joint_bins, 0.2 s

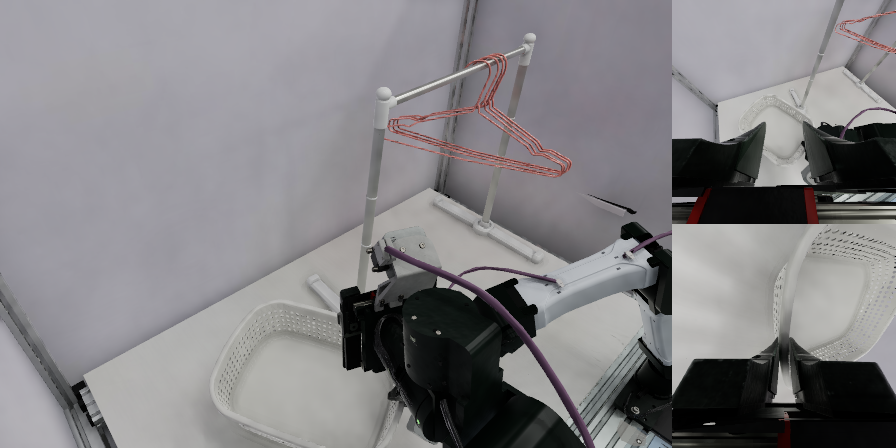R joints 61 122 101 -34 -5 -65, 277 157 111, 22 55 -81, 73 46 51, 13. L joints -1 51 74 -34 21 4, 276 248 406, 92 -37 -16, -37 -93 0, 56. Camera 15 521 829, 60 -52 -61, -65 -76 0

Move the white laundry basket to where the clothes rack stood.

123 147 152 123 126 132 0 128 128 128 128 128 128 169
